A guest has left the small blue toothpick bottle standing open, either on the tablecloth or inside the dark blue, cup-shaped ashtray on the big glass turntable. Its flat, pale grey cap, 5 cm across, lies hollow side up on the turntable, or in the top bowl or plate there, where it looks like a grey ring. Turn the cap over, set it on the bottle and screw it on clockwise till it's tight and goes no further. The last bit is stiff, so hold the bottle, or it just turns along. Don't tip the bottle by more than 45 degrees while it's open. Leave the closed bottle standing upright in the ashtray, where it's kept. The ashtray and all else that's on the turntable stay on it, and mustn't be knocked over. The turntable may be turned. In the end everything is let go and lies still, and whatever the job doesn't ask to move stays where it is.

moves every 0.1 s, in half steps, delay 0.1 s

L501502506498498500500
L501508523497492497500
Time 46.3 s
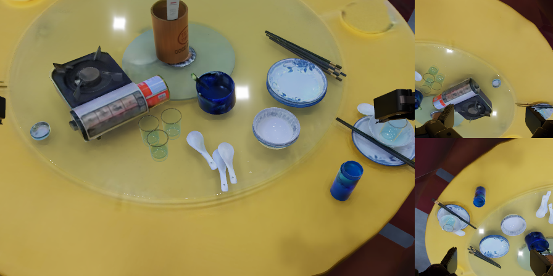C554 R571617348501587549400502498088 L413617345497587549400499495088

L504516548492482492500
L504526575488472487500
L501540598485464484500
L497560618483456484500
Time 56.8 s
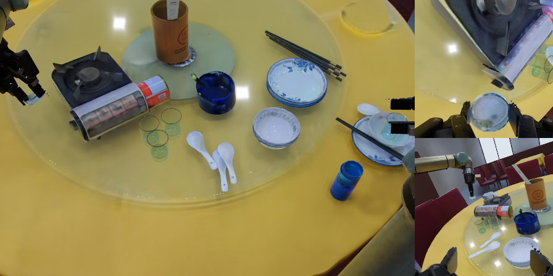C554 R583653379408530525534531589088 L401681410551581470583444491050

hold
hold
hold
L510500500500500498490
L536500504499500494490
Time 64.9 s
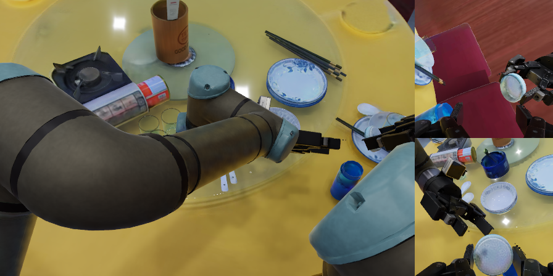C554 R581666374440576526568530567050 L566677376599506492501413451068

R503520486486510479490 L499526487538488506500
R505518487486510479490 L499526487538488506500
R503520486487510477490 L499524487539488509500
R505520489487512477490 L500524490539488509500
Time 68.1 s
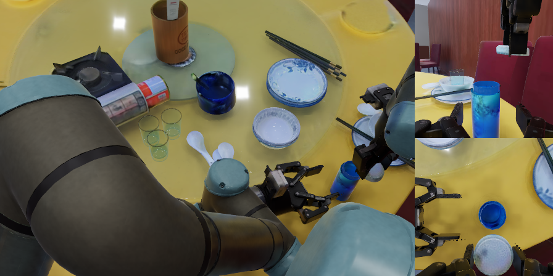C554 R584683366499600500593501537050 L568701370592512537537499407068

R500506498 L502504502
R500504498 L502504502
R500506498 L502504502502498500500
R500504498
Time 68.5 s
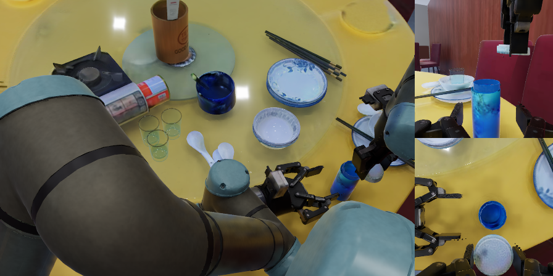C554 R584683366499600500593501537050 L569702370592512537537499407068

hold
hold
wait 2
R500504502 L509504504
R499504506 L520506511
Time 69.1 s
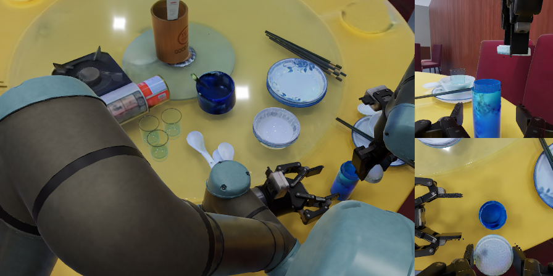C554 R584684366499600500593501537050 L569702370592512537538500407068

R498506510 L529508517
R497502512 L529506517
R497504512 L530506515
R497502514 L530504513
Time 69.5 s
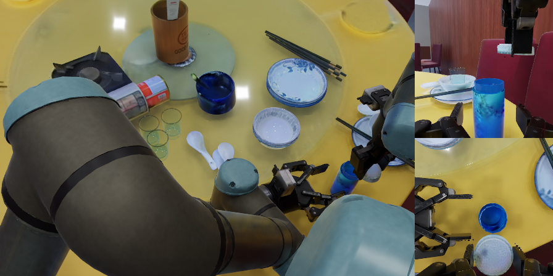C554 R584685367499600500593501537050 L573704373592512538538500407068

R497504512 L530504513
R497502512 L528502512
R498502508 L521500509
R498502508 L519500506
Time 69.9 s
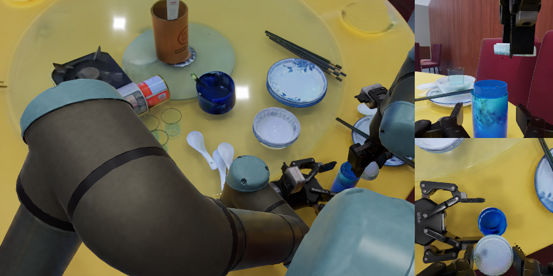C554 R583686369499600500593501537050 L578705375592512537538500407068

R498502508 L519502506
R498502510 L521502509
R498502510 L517502508
R497502512 L515500505
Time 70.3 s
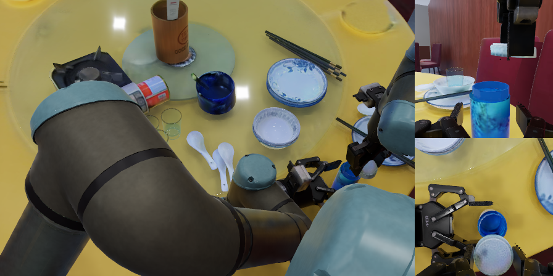C554 R583686370499600500593501537050 L581705376592512538538500407068

R497502512 L515500505
R497502512 L515500505
R497504512 L509500504500500500460
R497504512 L506500501500500500460
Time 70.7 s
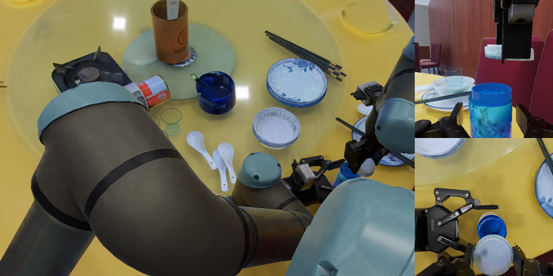C554 R582687372499600500593501537050 L584705377592512537538500407068

R498502510 L502498500500500500460
R498502508 L502498500500500500460
R498502508 L502498500500500500460
R498502508 L502498500500500500460
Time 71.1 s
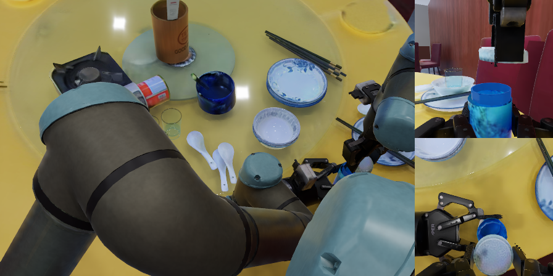C554 R582688373499600500593501537050 L584706377592512538538500407048

R498502508 L502498500500500500460
R500502508
R500502508
R499500506
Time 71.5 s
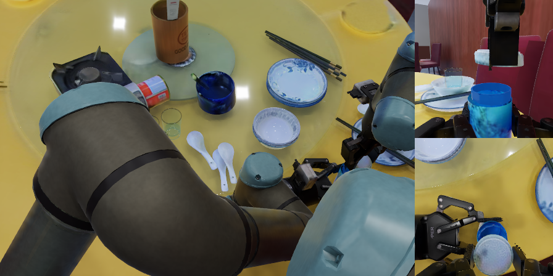C554 R582688374499600500593501537050 L584706377592512537538500407048

R499500506 L500496500
R499502506 L500494500
R499502506 L500494500
R499502506 L500492500
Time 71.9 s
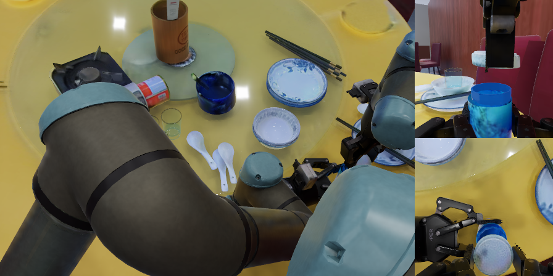C554 R581689375499600500593501537050 L584705377592512537538500407048

R499502504 L500492502
R499500504 L500492502
R499502504 L500492500
L500492500
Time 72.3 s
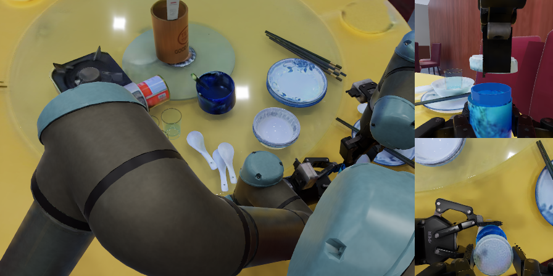C554 R581689375499600500593501537050 L584705377592512537538500407048

R500504502 L500490500
R500504502 L500492500
R500504502 L500490500
L500494500
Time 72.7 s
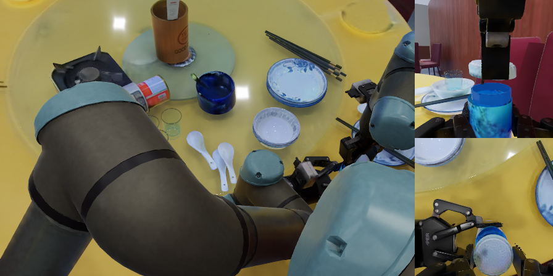C554 R581690376499600500593501537050 L584704377592512537538500407048

L500494500
hold
hold
hold
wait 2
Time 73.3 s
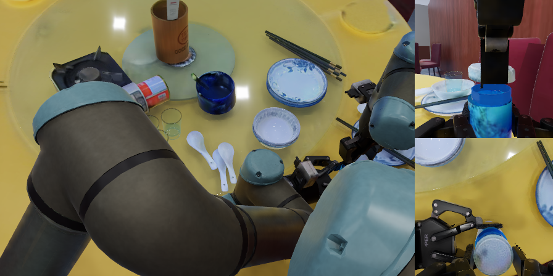C554 R581690376499600500593501537050 L584703377592512537538500407048

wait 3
R500504500
R500508500 L500500500501500496490
R498512500 L502500502
R498512500 L502502502501500494490
R498508498 L500506500
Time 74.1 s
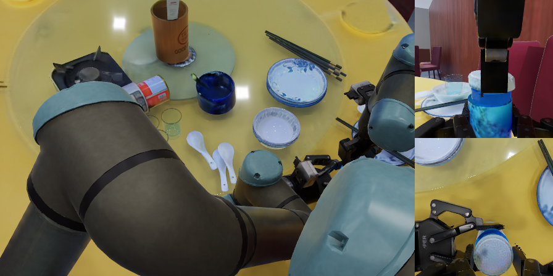C554 R581691376499600500593501537050 L584702377592510538538500407048

R500506498 L500504500
R500506498
R500506500
R500508500
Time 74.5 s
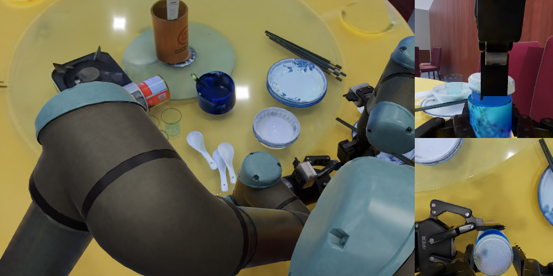C554 R581692376499600500593500537050 L584702377592509538538500407048

R498508498
R498508498
R500506498
R500506498
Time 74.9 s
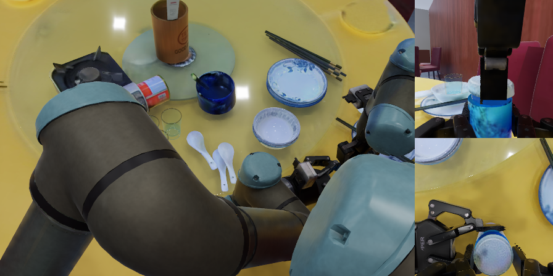C554 R581694376499600501593500537050 L584703377592509538538500407048

R500506498
R500506498
R500506498
R500506498
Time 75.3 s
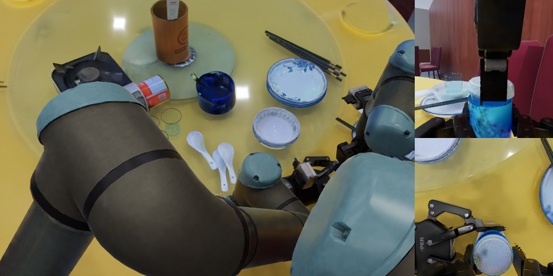C554 R581694376499600501593500537050 L584703377592509538538500407048

R500508498
R500506498498528500490
R500506498498554500490 L500496500
R500504498498574500490 L500494500
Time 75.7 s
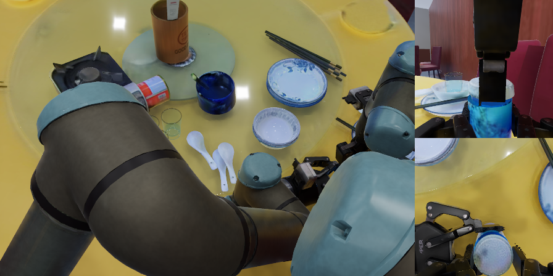C554 R581695376500600501596500529050 L584703377592510538538500407048

R500504498498574500490 L500494500
R500504498500574500490 L500494500
R500502498500574500490 L498494502
R500502498500574500490 L498492502
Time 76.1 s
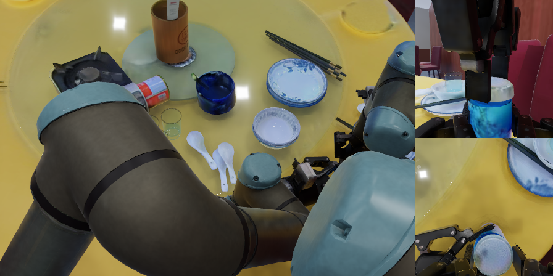C554 R581695376500600500598500482050 L584704377592510538538500407048

R500502498498574502490 L500492502
R500502498498574500490 L500492500
R500502498500574500490 L500494502
R500502498500574500490
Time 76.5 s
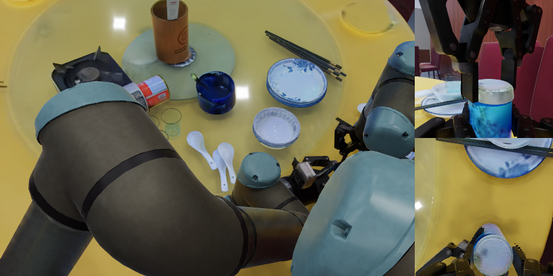C554 R581695376500600500579500439050 L584703377592509538538500407047

R500500498500572502490
R500500498500572502490
R500500498500574500490
R500502498500574500490
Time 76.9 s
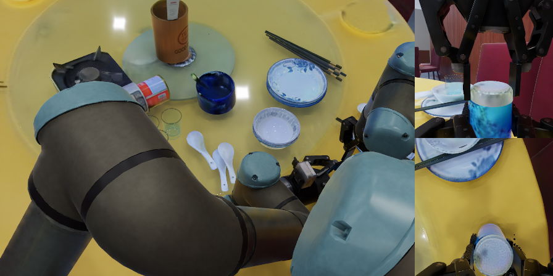C554 R581695376500600500544500410050 L584702377592509537538500407047

R500500498498574500490 L500500502
R500500498500546500490
R500500498500520500490
hold
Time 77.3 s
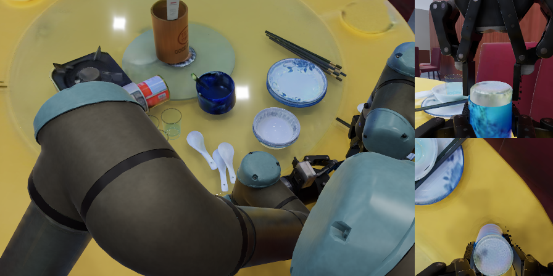C554 R581695376500600500507500400050 L584702377592509537538500407047

hold
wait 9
R501500496498524502490
R501500496498546502490
R501500496498562500490
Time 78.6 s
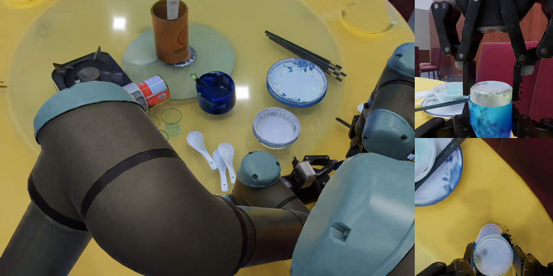C554 R581695376500600501499501400050 L584702377592509537538500407047

R500502498500562500490
R500502498500562500490 L500502502
R500500498500562500490
R500500498498538500490
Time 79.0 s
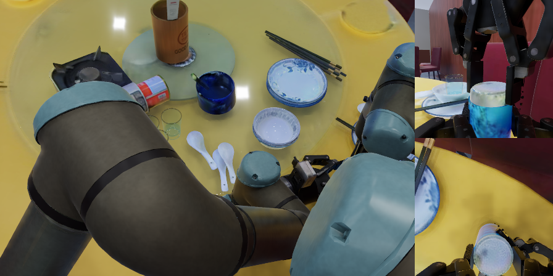C554 R581695376500600501461501408050 L584702377592509538538500407047

R501500496498516500490
hold
hold
hold
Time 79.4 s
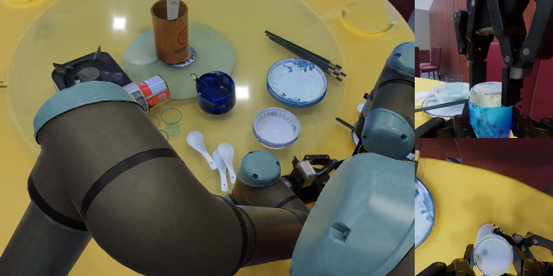C554 R581695376500600500450500413050 L584702377592509537538500407047

R500502498500524500490
R500502498500548500490
R500502498500566500490 L500502502
R501500496500566500490
R501500496500566500490
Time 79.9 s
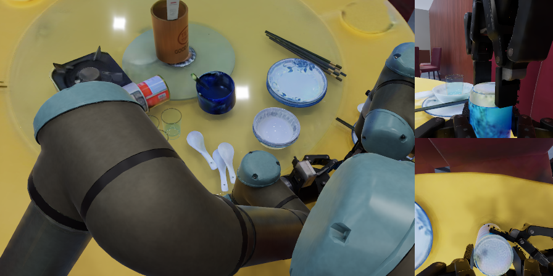C554 R581695376500600501427501431050 L584702378592509538538500407047

R501500496500566502490
R501500496498542502490 L500502500500500500460
R500500498498518502490 L500502500500500502460
L500502502500500502460
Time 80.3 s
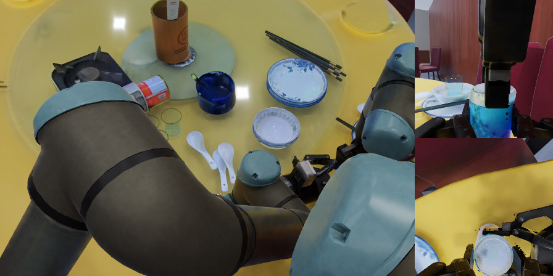C554 R581695376500600501409500459050 L584702378592509537537500407047

hold
hold
hold
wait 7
L498504500500500500522
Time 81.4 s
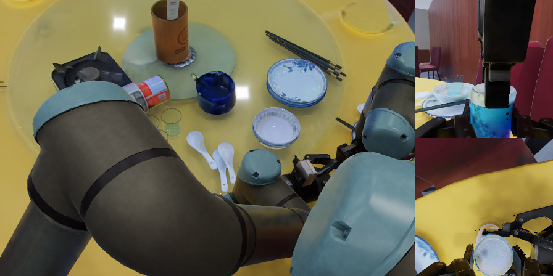C554 R581695376500600500409500459050 L584702378592509537537500407046

L498502500500500500522
L498502500500500500522
L498504498500500500517
L488504491
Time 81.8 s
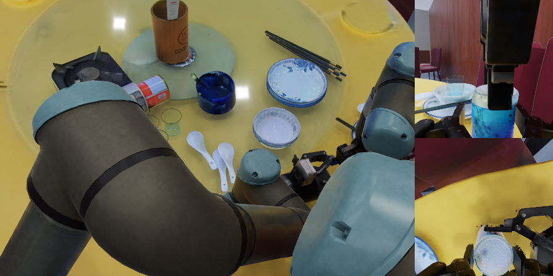C554 R581695376500600500409500459050 L584702378592509538538500407066

L476502487
L478502487
L478500487
L476500487
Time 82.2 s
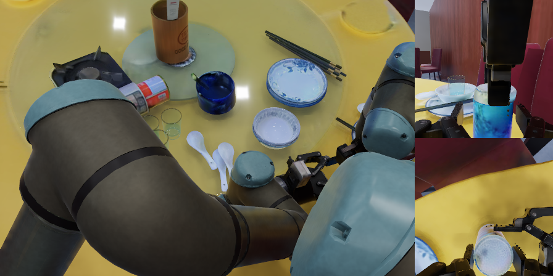C554 R581695376500600500409500459050 L581701377592508538538500407068

L476502487
R500490500 L478500487
R500478500 L476500487
R500478500 L478500487
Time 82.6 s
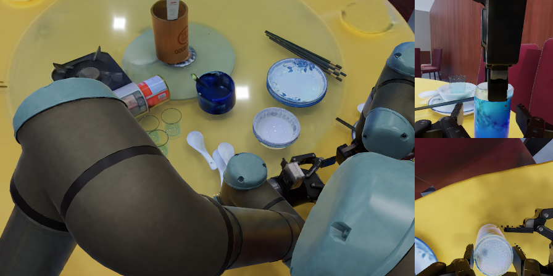C554 R581695375500600499409499459050 L577701375592508538538500407068

R500476500 L478500489
R500476500 L474500488
R502476502 L476500489
R502476502 L478500489
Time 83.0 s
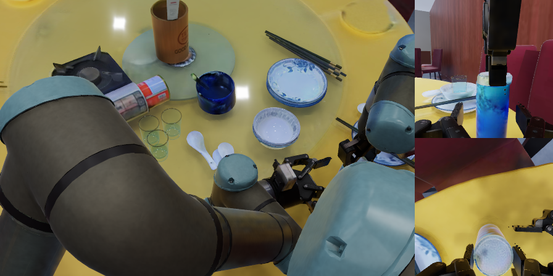C554 R581691375500600499409499459050 L573700374592508538538500407068

R502474502 L475498491
R500476502 L477500493
R500478502 L477500493
R500476502 L475498493
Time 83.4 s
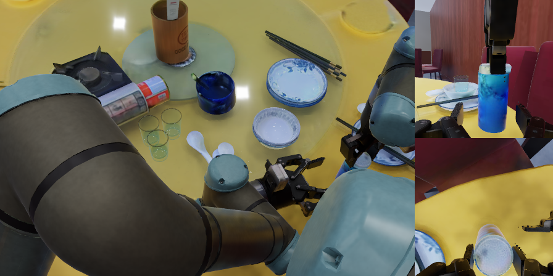C554 R581687375500600499409499459050 L569699373592508538538500407068

R500476502 L475498493
R497476503 L477498493
R495474505 L475498494
R497478505 L477498495
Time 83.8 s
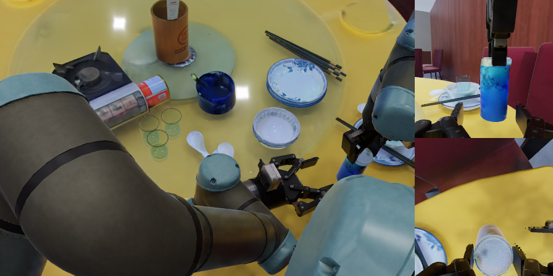C554 R581683376500600499409499459050 L565698373592508538538500407068

R495478505 L477498495
R495476505 L475498494
R495478505 L477498495
R494480507 L477498495
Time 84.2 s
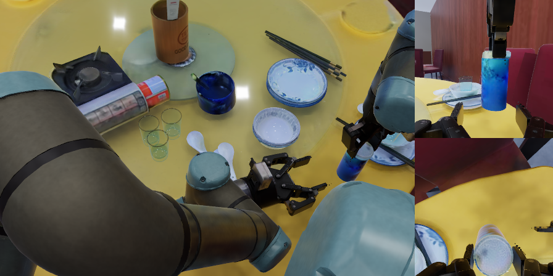C554 R580679376500600499409499459050 L560696373592508538538500407068

R492478508 L475498494
R492478508 L477498495
R492480508 L477496495
R490478510 L475496494
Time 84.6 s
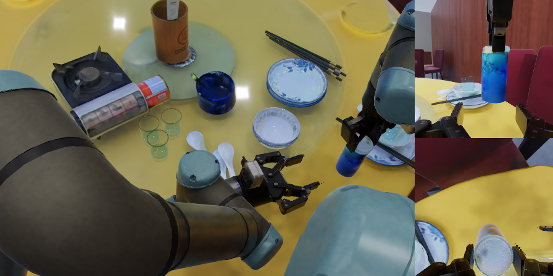C554 R579676378500600499409499459050 L557695373592508538538500407068

R490480508 L477498495
R490482508 L479500495
R490484508 L479500495
R490482510 L477498495
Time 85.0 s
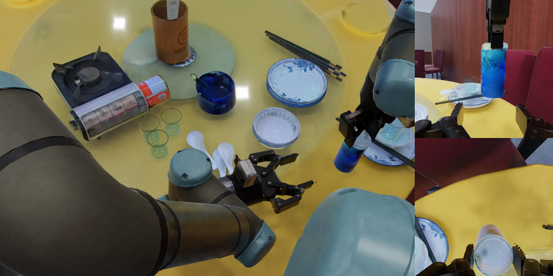C554 R577673379500600499409499459050 L552694373592508538538500407068

R492486508 L479500493
R492486508 L481500494
R492486508 L481500494
R492488507 L483500494
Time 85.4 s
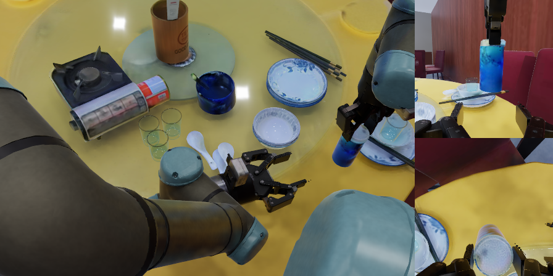C554 R575670380500600500409500459050 L549693373592508538538500407068

R492490507 L485502495
R492490507 L485502495
R494490507 L487502495
R495490505 L487502495
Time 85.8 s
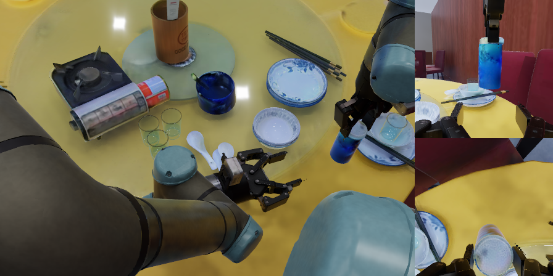C554 R574668381500600500409500459050 L546692373592508538538500407068

R495492505 L489502495
R495494505 L489502494
R497494503 L493502494
R497494503 L493504494
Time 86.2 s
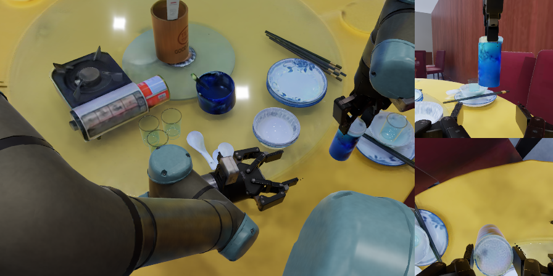C554 R573667382500600500409500459050 L544691373592508538538500407068

R497494503 L493504494
R497494503 L493504494
R497496503 L493504494
R497496503 L493504496
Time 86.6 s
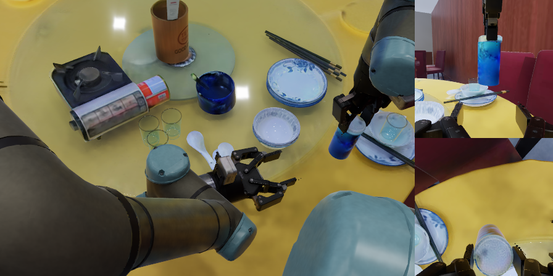C554 R573666383500600500409500459050 L543691373592508538538500407068

R497496503 L493504494
R497496503 L495504495
R497496503 L495504495
R497494503 L493502494
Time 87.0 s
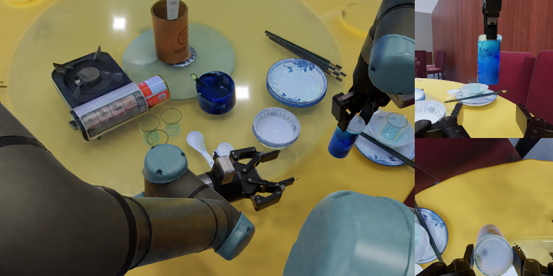C554 R572666383500600500409500459050 L542691373592508538538500407068

R498494502 L493502494
R497494503 L493504494
R497496503 L495504497
R497496503 L495504495
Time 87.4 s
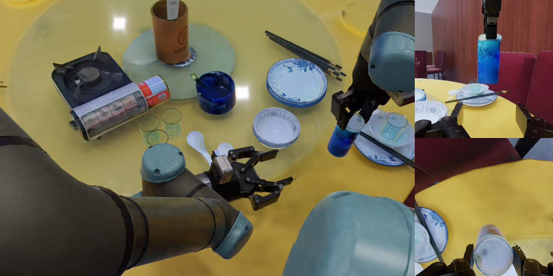C554 R572665383500600500409500459050 L541690373592508538538500407068

L497504495
L497506493
L499506496
L499506496
L499504496
L499504496
L499504496
L501504496
L501504496
L501504496
L501504496
L501504496
L501504496
L501504496
L501504496
hold
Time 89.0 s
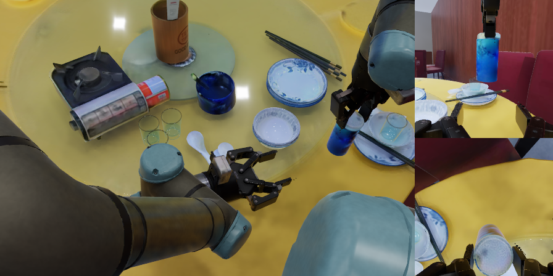C554 R572664384500600500409500459050 L541691372592509537538500407068

hold
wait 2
R496498509
R481492539500494500490
R458484579500486500490
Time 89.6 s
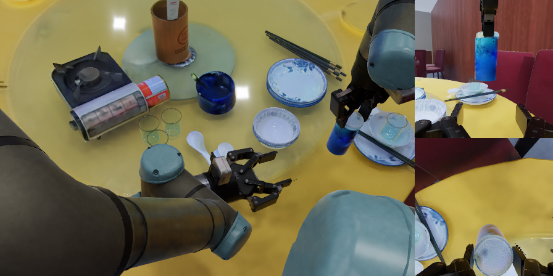C554 R571664385500600500409500459050 L541691372592509537537500407068

R432480616500478500490
R404482641500474500490
R374488655500472500490
R347498655500470500490
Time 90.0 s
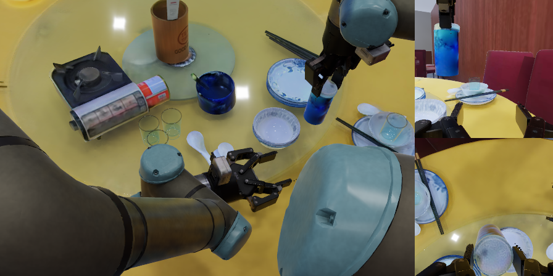C554 R561661402500600500414500449050 L541691372592509537537500407068

R329510645500468500490
R319520626500468500490
R322528602500470500490
R338530577500476500490
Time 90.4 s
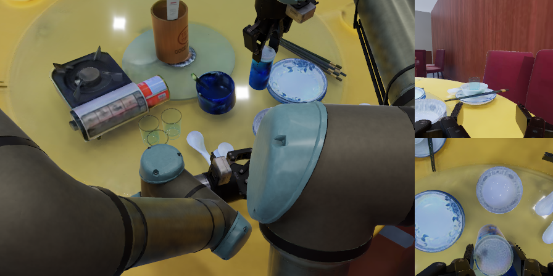C554 R531662429500600500426500433050 L541691372592509537537500407068

R372528552500482500490
R418518529500488500490
R465510511
R491504502
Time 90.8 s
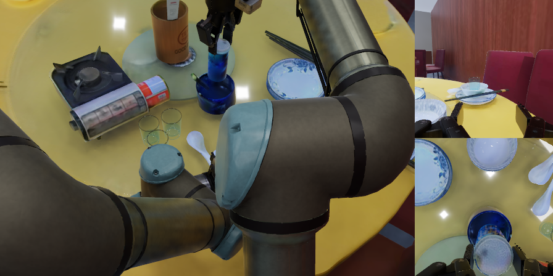C554 R506667441500600500435500424050 L541691372592509537537500407068

hold
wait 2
R500512502
R500524502
R500532502
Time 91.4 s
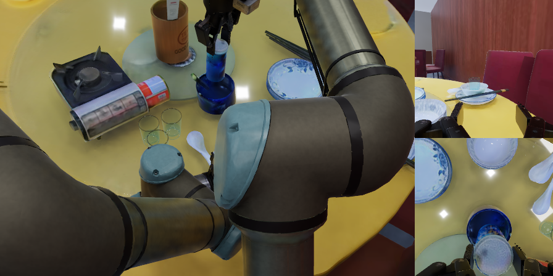C554 R505668441500600500435500424050 L541691372592509537537500407068

R500532500
R500532500
R500532500
R500532500
